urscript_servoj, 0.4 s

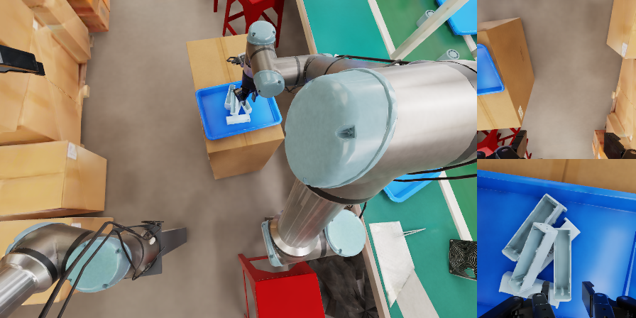R joints 93 -69 112 -131 -89 165, 522 -139 28, -4 1 -100, 32 -95 -2, 41. L joints 71 -127 112 -104 -82 -15, 375 359 424, 48 -1 -87, 3 100 1, 88. Camera 68 -3 764, 27 -9 -96, -11 -99 6
servoj([1.6210, -1.1984, 1.9556, -2.2916, -1.5548, 2.8719]) # right
rq_move(135) # right
servoj([1.2466, -2.2104, 1.9571, -1.8082, -1.4303, -0.2542]) # left
rq_move(0) # left

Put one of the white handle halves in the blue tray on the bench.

servoj([1.6224, -1.1208, 1.9929, -2.4035, -1.5552, 2.8724]) # right
rq_move(134) # right
